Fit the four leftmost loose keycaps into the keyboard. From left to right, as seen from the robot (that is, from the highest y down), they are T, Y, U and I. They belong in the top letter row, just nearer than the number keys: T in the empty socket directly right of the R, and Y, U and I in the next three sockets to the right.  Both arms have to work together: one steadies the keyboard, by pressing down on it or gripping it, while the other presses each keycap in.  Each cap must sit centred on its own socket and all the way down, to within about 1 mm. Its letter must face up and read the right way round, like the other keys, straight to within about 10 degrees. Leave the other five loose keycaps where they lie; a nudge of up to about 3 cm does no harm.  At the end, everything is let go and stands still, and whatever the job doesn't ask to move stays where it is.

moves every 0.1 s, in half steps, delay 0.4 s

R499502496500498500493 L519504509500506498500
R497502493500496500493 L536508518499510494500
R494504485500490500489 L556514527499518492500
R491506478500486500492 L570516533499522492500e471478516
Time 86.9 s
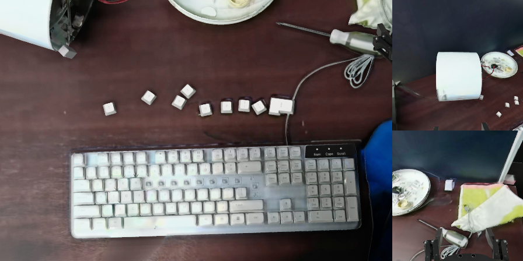C578 R571707331487558581599500516070e590700204 L413676300529560574593499464071e416677185

R493510469498482498488 L587518538497526493500e462468524
R489512464498478498492 L596526535495530495500
R488514458498474498488 L610524535494536497500
R487518451498470498492 L614522534496538499500
R486520447499468496488e572454465 L619524529495542503500
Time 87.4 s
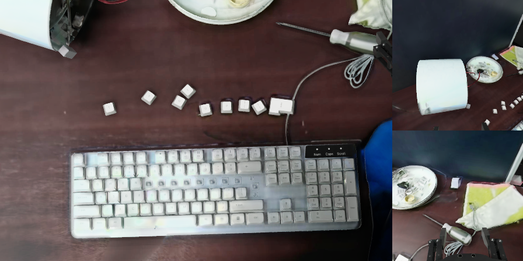C578 R569708327478558579597500526055e596697200 L428679307545558568586493449071e412675191

R484522445499468496492 L622528523495544507500e464458586
R483524441497466495489 L617532516494544513500e471456593
R483526439496464497492 L608538509493544517500
R483528441496462497489 L595544503494542523500
R485532439496462497492 L587546499496542528500
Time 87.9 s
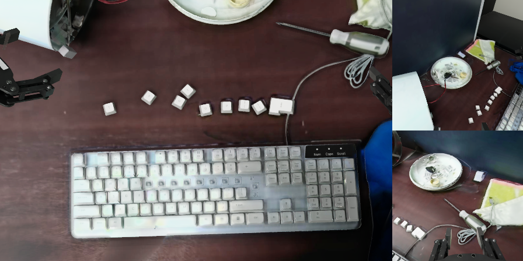C578 R563711315458558570586499551037e610689193 L458686314565561546563490423071e405669207

R485530441496464497488 L570552495497538530500
R485530441497464495492 L554558494497536534500
R482530445499464496489 L531564493494532538500e516466577
R484530445498466498492 L517564495496528538500e513460571
R486530449496468497492 L488564498497522542500
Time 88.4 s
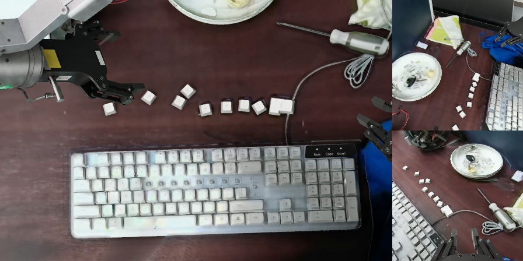C578 R557716300438559551563500577021e623678189 L480699314561577518533496406071e405663230

R487532453496470497500 L478562497498520540500
R488528462498474498493 L468556499498516538500
R489526468498476498500 L462552500496512536500e512464540
R492524476498480500500 L457540501497508532500e509458536
R496524485500484500500 L450532506499508532500
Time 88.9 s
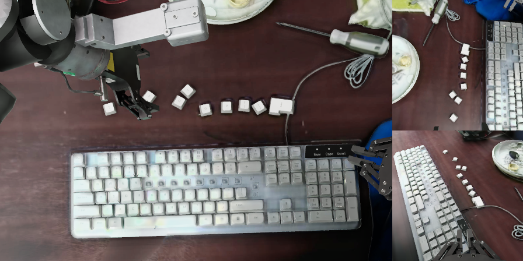C578 R552723286426561529537500593004e629672192 L482716313532595504510500401071e409656246

R499518492500488498500 L459522506500504524500
R501514496500492498500 L467516503499502518500
R500506500 L480508501498502510500e502476512
L494502501e501480508
L495498503
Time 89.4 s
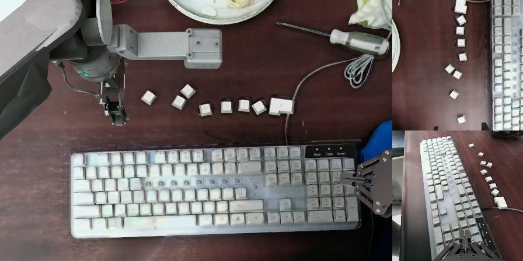C578 R550728280423561516521500598000e631672196 L471726313505600501502500400071e412650254

hold
hold
hold
R500510498 L496508499500494500485
R498520498 L492518497500490500485
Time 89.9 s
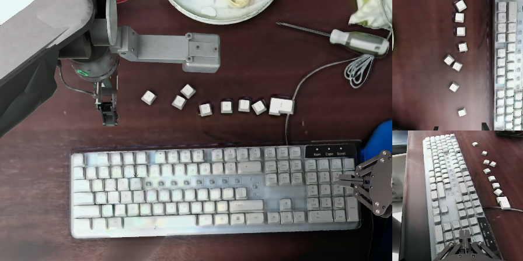C578 R550729280423561515519500598000e631672197 L469727313501600500501500400071e413648255

R497532495 L489534492500482500476
R496540497500498502500 L485546490500476500484e499504496
R496536497 L486552488498476500476e501506496
R498528500 L481550491497476504484
R498518500 L491540493498482502488
R498512502 L499532494498488500495
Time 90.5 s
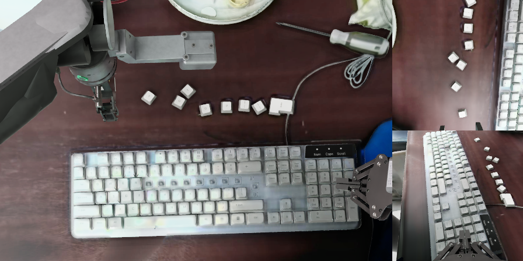C578 R550735279422562514518500598000e630673197 L468733312502600501513501401044e412650254

R497504504 L500516498500492498500
L501506496
hold
hold
hold
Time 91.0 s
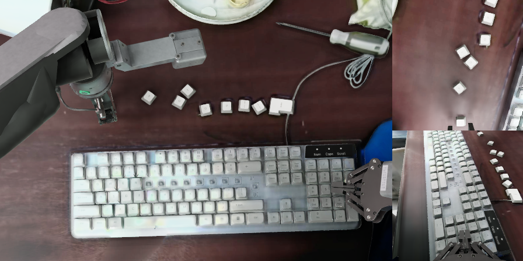C578 R549739279422561514517500599000e628675198 L465742312500600500527500404025e413653253

hold
R502504500 L502504500
R502506500 L502508500
R502506500 L502514500
R502506498 L502516500
R502506498 L502514498
R502506498 L502508498
R502506498 L502504500500502500491e501490508
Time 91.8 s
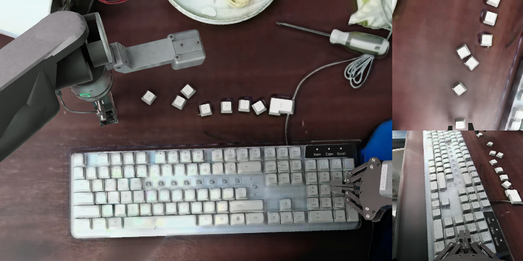C578 R549739279422561514517500598000e628676198 L465743311500600501528501404025e413654253

R502506498 L502502500500502500491e501488508
R502506498 L497500504500502502488
R502506498 L500500502500500500492
R502506498
R502506498
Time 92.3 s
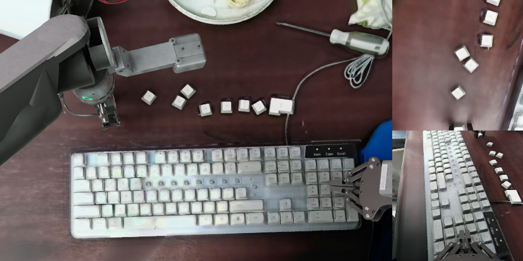C578 R549739279422561514517500598000e628676198 L465745311500600500527500404017e413654253

R502506498
R502506498 L500500500500500500506
R502506498
R502506498 L500488498
R503506496 L503476496
R503506496 L511458483500506500500
R502506498 L517448468502510500500
R504506499 L529454446504516501500
R505506497 L537466429502520500500
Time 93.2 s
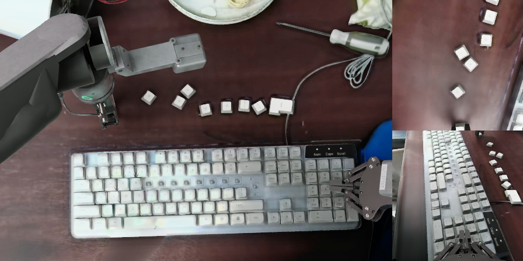C578 R549739279422561514517500598000e628676198 L465743311500600500528500404014e413653253

R503506496 L546484416502522500500
R502506498 L546494416502522500500
R505506497 L541506419500520500500
R505506497 L535514429500516500500
R503506496 L524518449500510500500
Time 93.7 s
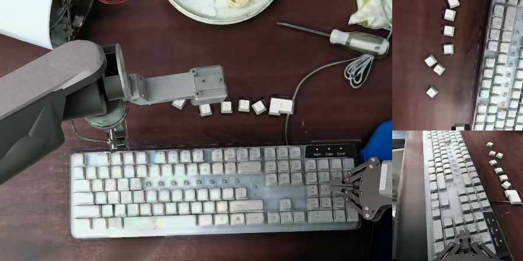C578 R549739279422561514517499598000e628676198 L473733297500600503514502401014e409649250

R503506496 L516518464
R505506497 L507510483
R505506497 L501504492e501490508
R503506496 Le501490508
R503506496 L499500504
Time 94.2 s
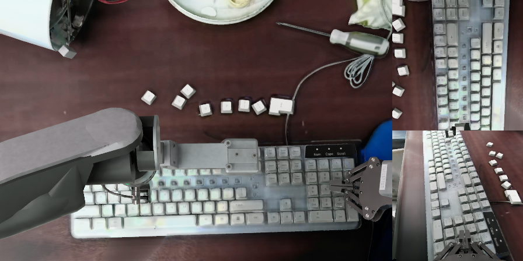C578 R549739279422561514517499598000e628676198 L481736282501600504503503400014e408651249

R505506497
R505506497
R503506496 Le501506496
R503506496 Le499510494
R505506497 Le499510494
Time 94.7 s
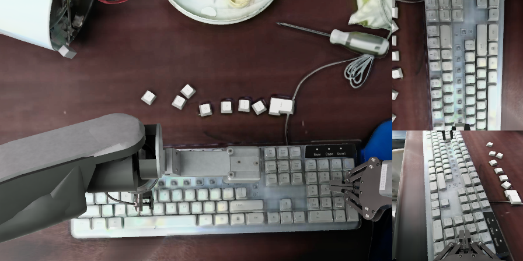C578 R549739279422561514517499598000e628676198 L481737281501600503503503400014e409650249

R505506497 Le499510494
R503506496 L500504500
R503506496 L500506498
R505506497 L500510498
R505506497 L500514498
R503506496 L500512498
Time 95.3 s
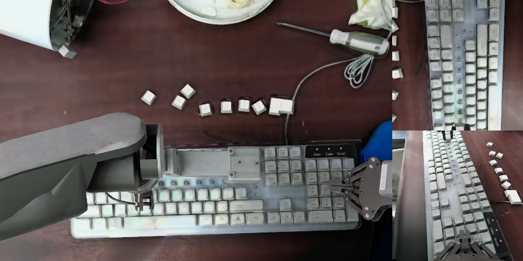C578 R549739279422561514517499598000e628676198 L481737281501600503503503400013e409649250

R503506496 L500508498
R505506497 L500504498500502500514
R505506497
R503506496
R503506496 L500498500500500500492
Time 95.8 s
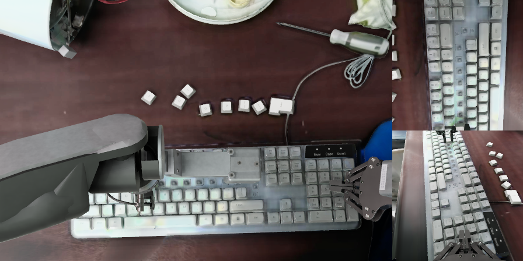C578 R549739279422561514517499598000e628676198 L481739281500600503503503400013e409650250

R505506497 L500492500500500500493
R505506497 L500488500
R503506496 L500492500
R503506496
R505506497
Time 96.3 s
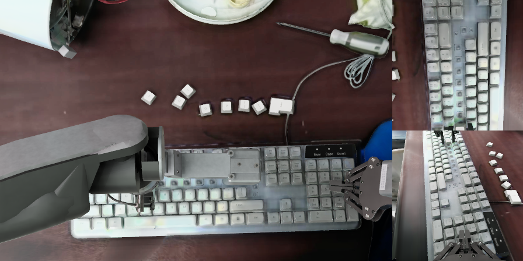C578 R549739279422561514517499598000e628676198 L481739281500600503502503400019e409650250

R505506497
R503506496
R503506496
R505506497
R505506497
R503506496 L500500500500500500487
R503506496 L502500500500500500487
R505506497 L502508500500500500486
R505506497 L502514502500500500495
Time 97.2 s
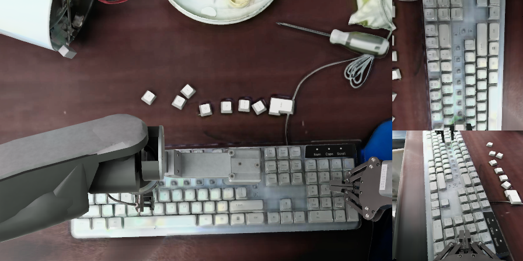C578 R549739279422561514517499598000e628676198 L481738281500600503502503400019e409650250

R503506496 L500516500
R503506496 L500514500
R505506497 L500512500
R505506497 L502510500
R503506496 L502506498
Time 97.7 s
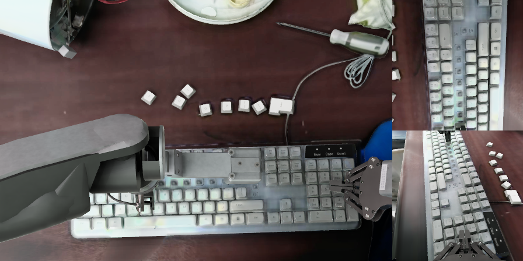C578 R549739279422561514517499598000e628676198 L481739281500600503503503400000e409650250

R503506496
R505506497
R505506497
R503506496
R503506496
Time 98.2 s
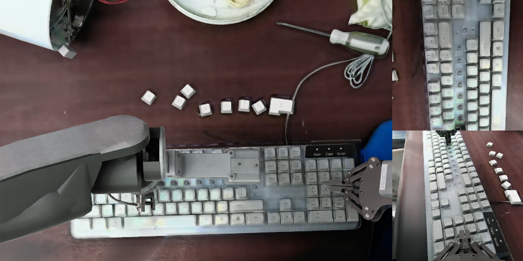C578 R549739279422561514517499598000e628676198 L481741281500600503503503400000e410650251

R505506497
R505506497
R503506496 L500502500
R503506496 L500504500
R505506497
R505506497
R503506496
R503506496
R505506497
R505506497
R503506496
R503506496
R505508497 L499492504
R505508497 L498480510500504500500
R503508496 L498468536500516500514
R505508497 L497464560500528500506
R505508497 L492470588502538500507
R505508497 L492478600502546502500
R505508497 L492490606502548502512
R505508497 L492500606502548502509
R505508497 L490518590499540504512
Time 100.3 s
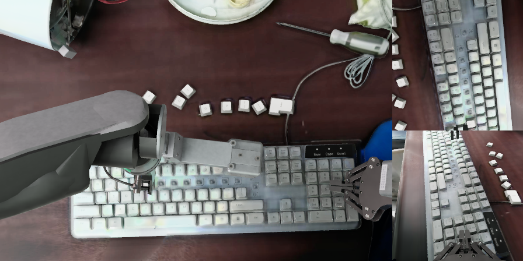C578 R549739279422560514517499598000e628676198 L482735290502600501482501402006e412644256

R505508497 L494530574500532502507
R505508497 L495532544500518502500
R505508497 L495530519e522500516
R505508497 L497518504e511494510
R505508497 L495504503
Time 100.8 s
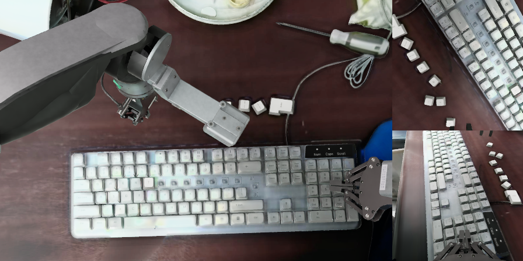C578 R549739279422560514517499598000e628676198 L481738313501600500444501417023e420638265

R505508497 L497498504
R505508497 L499498504
R505508497
R505508497
R505508497
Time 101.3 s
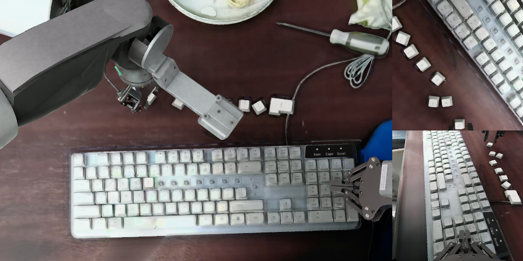C578 R549739279422560514517499598000e628676198 L481742316500600500443500418023e424639268

R505508497
R505508497
R505508497
R505508497
R505508497 L500506500500504500500
R505508497 L500514500
R505508497 L500518498
R505508497 L499520496
R505508497 L498514498
R505508497 L500510498
R505508497 L500506500500502500493e505490505
R505508497 L500504498500502500493e505488505
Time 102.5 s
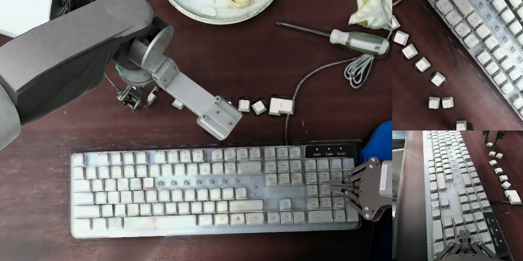C578 R549739279422560514517499598000e628676198 L481744316500600500441500419023e425639269

R505508497 L498500502500502500489
R505508497 L500498500500500500492
R505508497 L500500500500500500495
R505508497 L500500500500500500495
R505508497 L500488498500500500495
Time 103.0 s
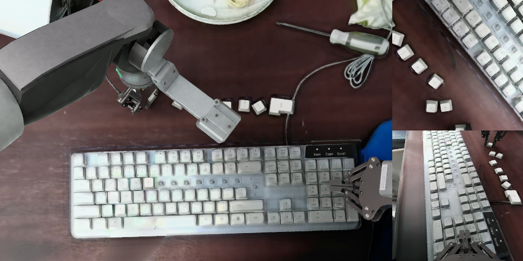C578 R549739279422560514517499598000e628676198 L481745316501600500440500420015e426639269

R505508497 L501476496500500500505
R505508497 L503458478502488500500
R505508497 L506446462502476500500
R505508497 L512452435502464498500
R505508497 L517464418502452498500
R505508497 L519482402501448496500
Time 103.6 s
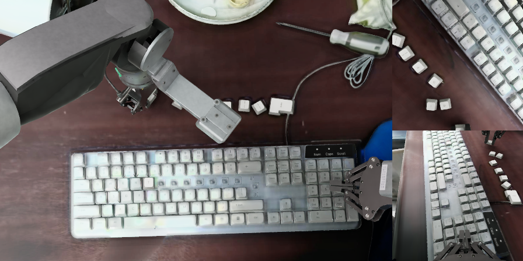C578 R549739279422560514517499598000e628676198 L480741314500600500444500417015e424637268

R505508497 L520492400503446496500
R505508497 L517504405500454498500
R505508497 L518512414498464498500
R505508497 L512516439498480498500
R505508497 L508516461498492500500
